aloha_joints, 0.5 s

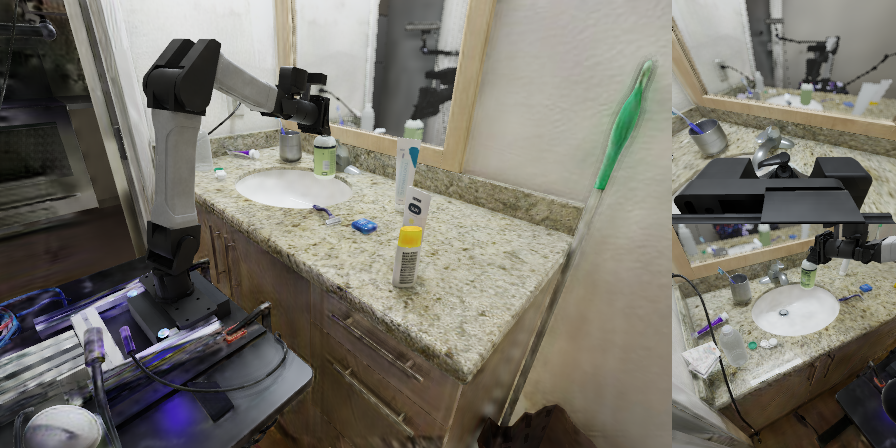R joints 14 104 80 10 1 0, 541 133 168, 94 22 -25, 23 -97 1, 22. Camera -175 -576 374, 66 60 -45, 68 -73 2
[0.247, 1.821, 1.388, 0.178, 0.020, -0.002, 0.30]

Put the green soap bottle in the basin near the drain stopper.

[0.385, 1.842, 1.251, 0.311, 0.180, 0.060, 0.00]
